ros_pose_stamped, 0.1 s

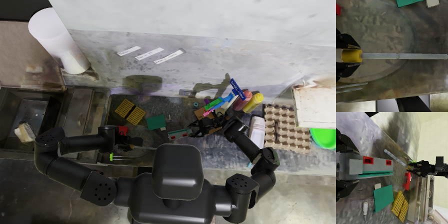R 354 -96 86, -25 83 -50, 96 29 0, 48. L 241 265 42, -1 -21 -98, -100 2 0, 24. Camera 37 29 1284, 34 2 -94, 8 -100 1
right_pose: {position: {x: 0.3544, y: -0.0960, z: 0.0859}, orientation: {x: -0.515, y: -0.698, z: -0.296, w: 0.400}}
right_gripper: {position: 0.0479}
left_pose: {position: {x: 0.2412, y: 0.2650, z: 0.0419}, orientation: {x: 0.698, y: -0.708, z: 0.073, w: 0.076}}
left_gripper: {position: 0.0238}

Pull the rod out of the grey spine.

right_pose: {position: {x: 0.3543, y: -0.0961, z: 0.0857}, orientation: {x: -0.515, y: -0.698, z: -0.295, w: 0.401}}
right_gripper: {position: 0.0034}
left_pose: {position: {x: 0.2408, y: 0.2646, z: 0.0330}, orientation: {x: 0.697, y: -0.710, z: 0.072, w: 0.076}}
left_gripper: {position: 0.0000}
